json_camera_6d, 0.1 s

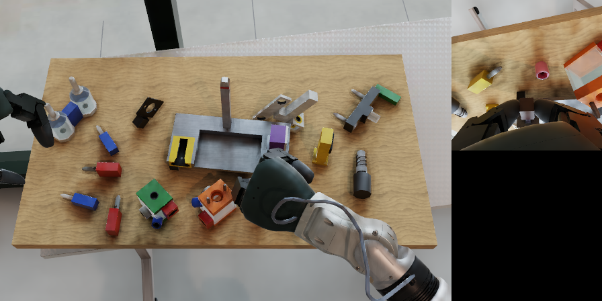R 67 54 720, 10 -2 100, -98 -17 9, 14, tips -25 68 122, -23 90 120, -53 37 50. L -239 10 629, 61 64 48, 38 -76 52, 50, tips 22 51 121, 23 108 118, 49 35 46. Camera 803, -3 -46 -89
{"right": {"position": [0.067, 0.054, 0.720], "rotation": [-0.168, 0.985, 0.032, -0.981, -0.171, 0.092], "gripper": 0.014, "thumb": [-0.025, 0.068, 0.122], "index": [-0.023, 0.090, 0.120], "middle": [-0.053, 0.037, 0.050]}, "left": {"position": [-0.239, 0.010, 0.629], "rotation": [-0.696, 0.136, 0.705, 0.383, -0.760, 0.525], "gripper": 0.050, "thumb": [0.022, 0.051, 0.121], "index": [0.023, 0.108, 0.118], "middle": [0.049, 0.035, 0.046]}}

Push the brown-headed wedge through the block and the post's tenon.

{"right": {"position": [0.066, 0.051, 0.721], "rotation": [-0.162, 0.987, 0.021, -0.983, -0.163, 0.089], "gripper": 0.000, "thumb": [-0.025, 0.069, 0.121], "index": [-0.023, 0.090, 0.120], "middle": [-0.053, 0.037, 0.050]}, "left": {"position": [-0.239, 0.010, 0.629], "rotation": [-0.696, 0.136, 0.705, 0.384, -0.759, 0.525], "gripper": 0.056, "thumb": [0.022, 0.051, 0.121], "index": [0.023, 0.108, 0.118], "middle": [0.049, 0.035, 0.046]}}
